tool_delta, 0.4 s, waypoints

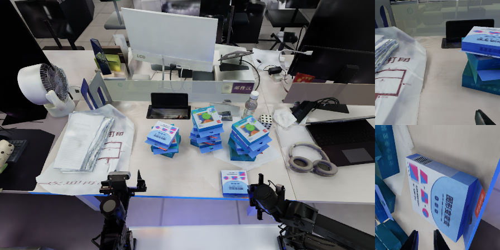R 236 767 291, -20 70 68, -2 69 -72, 14. L -255 716 340, -6 15 99, 100 7 5, 88. Camera 858, -1 77 63, 100 2 0

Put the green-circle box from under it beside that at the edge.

R573396509518456462501 L500500500
